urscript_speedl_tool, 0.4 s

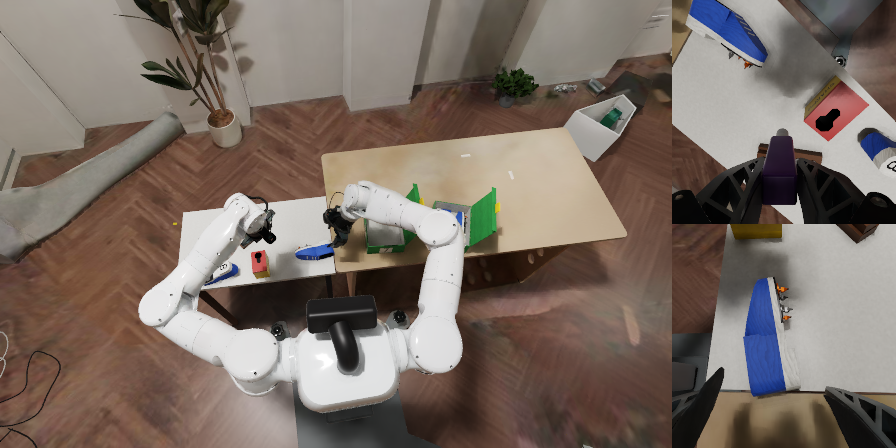R -52 1206 601, -42 90 -10, -15 4 99, 75. L -278 1105 564, -2 98 22, -65 15 -74, 20. Camera 1316, -2 88 48, 100 2 0

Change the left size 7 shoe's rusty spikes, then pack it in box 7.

speedl(in_tool([0.019, -0.011, 0.043, 0.09, 0.03, -0.16]), a=5) # right
rq_move(10) # right
speedl(in_tool([0.003, -0.002, 0.001, 0.00, 0.00, 0.00]), a=5) # left
rq_move(255) # left
